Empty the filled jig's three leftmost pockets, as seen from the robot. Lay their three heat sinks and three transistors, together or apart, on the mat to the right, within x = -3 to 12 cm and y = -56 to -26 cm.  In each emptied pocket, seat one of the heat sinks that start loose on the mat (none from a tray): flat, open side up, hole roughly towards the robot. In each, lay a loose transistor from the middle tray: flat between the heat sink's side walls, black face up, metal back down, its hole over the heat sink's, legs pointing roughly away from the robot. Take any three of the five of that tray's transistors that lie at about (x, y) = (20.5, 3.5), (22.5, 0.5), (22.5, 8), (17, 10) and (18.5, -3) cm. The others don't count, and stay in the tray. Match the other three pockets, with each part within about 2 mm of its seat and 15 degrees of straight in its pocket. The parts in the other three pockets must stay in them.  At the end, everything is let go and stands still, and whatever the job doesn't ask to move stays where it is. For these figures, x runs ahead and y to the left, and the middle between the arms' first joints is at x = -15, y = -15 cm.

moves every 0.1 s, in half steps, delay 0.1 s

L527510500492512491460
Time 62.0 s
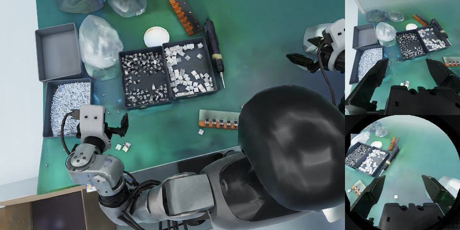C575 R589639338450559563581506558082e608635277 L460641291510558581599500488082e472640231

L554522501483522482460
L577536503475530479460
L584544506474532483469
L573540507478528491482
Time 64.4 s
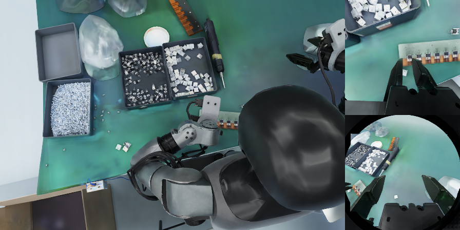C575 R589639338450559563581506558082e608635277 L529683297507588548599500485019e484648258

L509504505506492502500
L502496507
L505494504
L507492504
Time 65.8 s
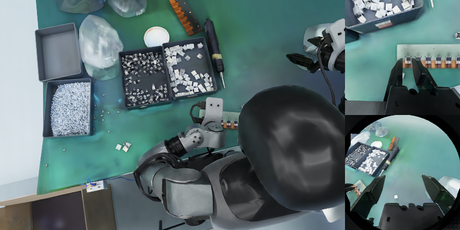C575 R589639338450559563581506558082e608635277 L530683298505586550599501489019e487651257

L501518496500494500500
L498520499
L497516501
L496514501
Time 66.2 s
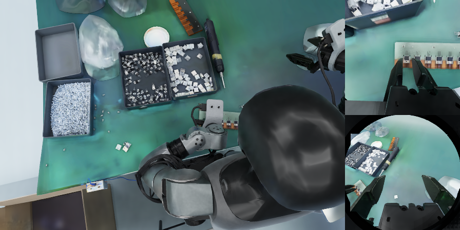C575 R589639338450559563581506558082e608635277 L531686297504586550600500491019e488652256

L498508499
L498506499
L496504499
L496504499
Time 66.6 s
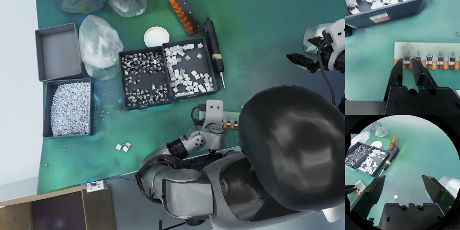C575 R589639338450559563581506558082e608635277 L531687297504586550600500491019e488652256

L496504499
L498504499
hold
L498504499
L496504499
L496504499
L496504499
L498504499
hold
L496504499499500502493
L496504499499500502493
L499504497
L501504498
L501504498
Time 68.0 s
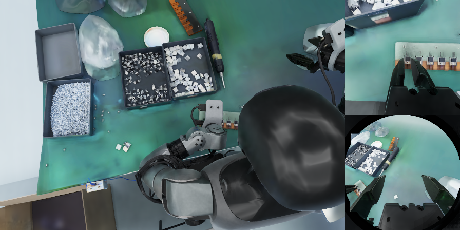C575 R589639338450559563581506558082e608635277 L530687297503586551600501491014e488652256

L501504498
L501504498
L499504497
L499498497
L501494498
L501490498
L501486498
L501484509
L500488519
L500494525
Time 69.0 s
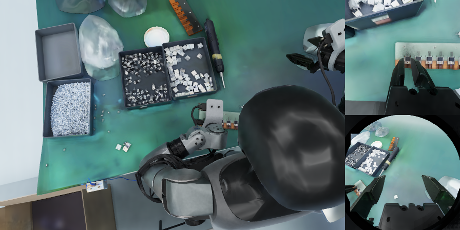C575 R589639338450559563581506558082e608635277 L531685298504586551600501491014e488651257

L500500525
L503504518
L501504509
L501504504
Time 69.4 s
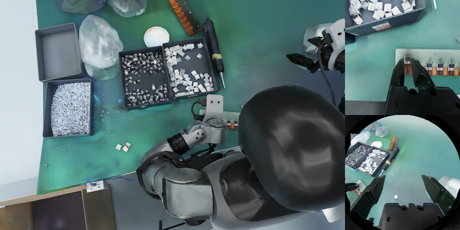C575 R589639338450559563581506558082e608635277 L531686301503587550600502491014e489651259

L501506503
L499508502
L499508502
L500506500
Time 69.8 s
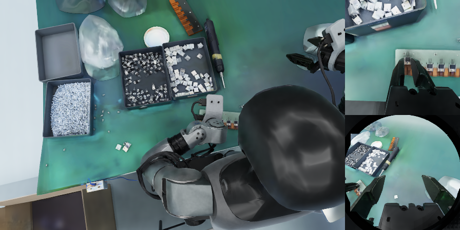C575 R589639338450559563581506558082e608635277 L531687301503586551600501491014e489651259

L500506500
L501504498
L501504498
L501504498
L501504498
L501504498
L501504498
L501504498
L501504498
L501504498
L501504498
L501504498
L501500498498498499495
L501496498
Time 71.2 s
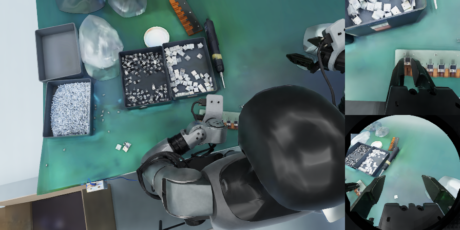C575 R589639338450559563581506558082e608635277 L531687302503586551600501491014e489651259

L499488497498500499504
L498478499
L535468503500516500500
L567466509502528501500
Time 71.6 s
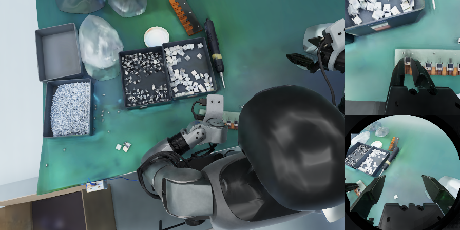C575 R589639338450559563581506558082e608635277 L532684302504586550599501489014e492650261

L609480507500548500500
L626496507499560502500
L637508506499566504500
L635518505498566506500
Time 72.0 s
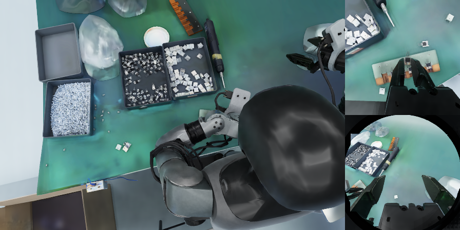C575 R589639338450559563581506558082e608635277 L556680304524585546590499456014e503647271

L618528506498556506500e590462535
L598536508498548506500e583462522
L560540509498532506500
L532540512503518505500
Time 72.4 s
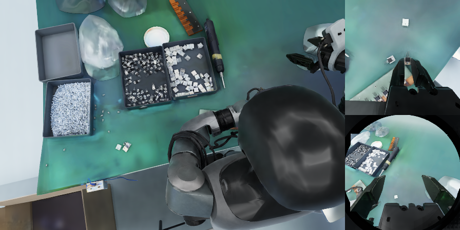C575 R589639338450559563581506558082e608635277 L576685304536586535571499429014e517641277

L512526508501508503500
L508506507
L503498505
hold
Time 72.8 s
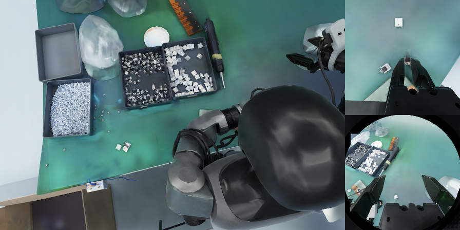C575 R589639338450559563581506558082e608635277 L578689305537587534569500427014e520639277

hold
hold
L499498502502500501514
L499498502502500501505
hold
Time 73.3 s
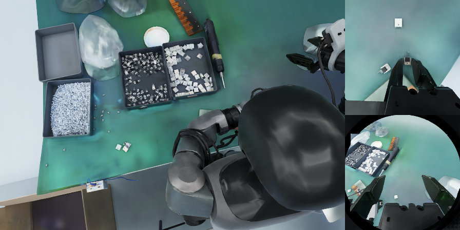C575 R589639338450559563581506558082e608635277 L578689305537587534568500427022e520639277

hold
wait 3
L502496501
L502494501
L502488501
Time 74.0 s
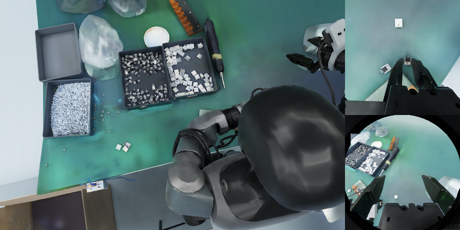C575 R589639338450559563581506558082e608635277 L578688305536587535568501427019e520639278

L502484501
L477474493499494497500
L451466489497488495500
L423464478499472497500
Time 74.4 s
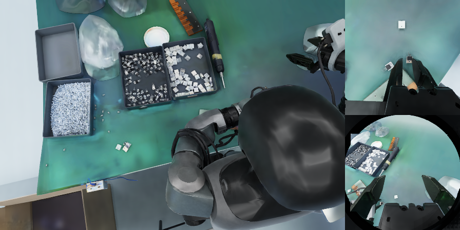C575 R589639338450559563581506558082e608635277 L572686305534587537571502430019e516641276

L416462467500462500500
L410466465503448505500
L411468470506442506500e454532460
L433478479505452504500e449490507
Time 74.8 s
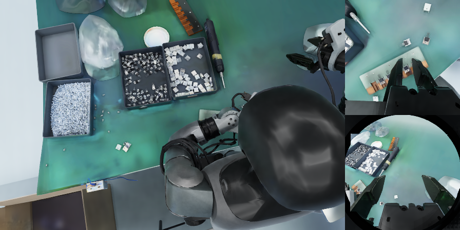C575 R589639338450559563581506558082e608635277 L556681300519587546589505454019e505646273

L455488484501466503500
L471498478498472499500
L467508473494470500500
L448516477493464496500
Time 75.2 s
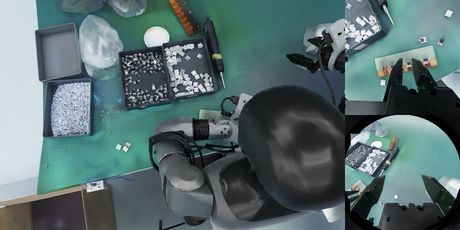C575 R589639338450559563581506558082e608635277 L548677299508584553595509472019e498641277

L435524479492460491500
L444532491495468488500
L465534499500482485500
L484524503501492490500
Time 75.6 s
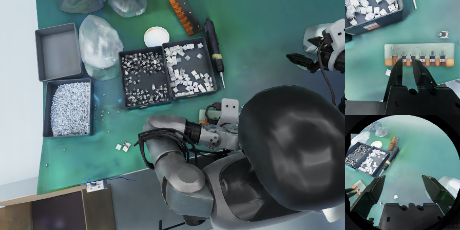C575 R589639338450559563581506558082e608635277 L538683296502587550599503490019e492638278

L494510505502496494500
L501500504
hold
hold
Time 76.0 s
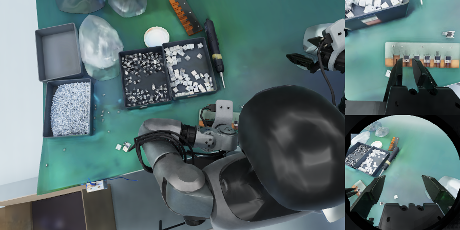C575 R589639338450559563581506558082e608635277 L537684296504586550600501491019e490638276

hold
L497502503
L494504505
L494510505
L497516503
L497516501
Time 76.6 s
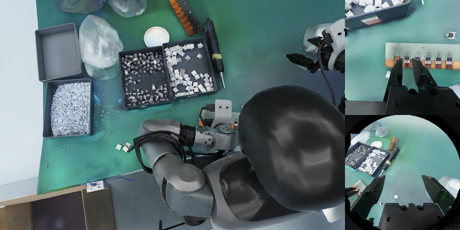C575 R589639338450559563581506558082e608635277 L537685297504586550600500492019e489639276

L498514499
L500506500e501510490
Le501510492
hold
